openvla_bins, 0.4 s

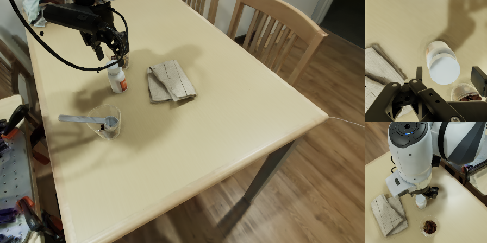R -211 -180 634, -1 62 78, -91 -33 25, 67. Camera 495, 0 -62 -78

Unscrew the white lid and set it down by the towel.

129 133 134 128 128 128 193
